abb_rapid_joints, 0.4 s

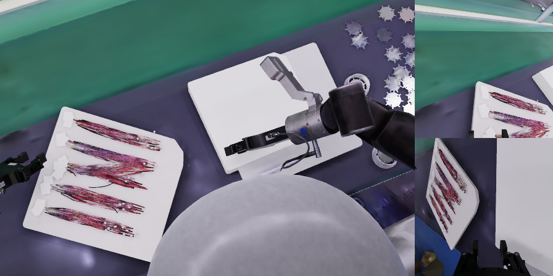R joints -9 55 -12 -123 127 49 -35, 289 -110 93, 18 71 -68, 2 -69 -72, 34. L joints 1 51 -3 -95 -43 56 -46, 423 286 101, 42 -64 -65, -46 -76 45, 44. Camera 103 31 1065, 23 -9 -97, -37 -93 0
T_ROB_R: MoveAbsJ [-9.4,55.4,-11.9,-122.7,127.2,49.3,-35.0], vmax, fine, tool0;
T_ROB_R: g_MoveTo 33.6;
T_ROB_L: MoveAbsJ [0.6,50.6,-3.3,-95.2,-42.6,56.3,-45.9], vmax, fine, tool0;
T_ROB_L: g_MoveTo 43.6;

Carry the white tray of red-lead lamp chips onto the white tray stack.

T_ROB_R: MoveAbsJ [-6.0,48.5,-20.6,-123.5,132.3,39.2,-43.2], vmax, fine, tool0;
T_ROB_R: g_MoveTo 32.8;
T_ROB_L: MoveAbsJ [-9.2,56.5,8.0,-85.3,-41.2,56.3,-57.2], vmax, fine, tool0;
T_ROB_L: g_MoveTo 38.3;
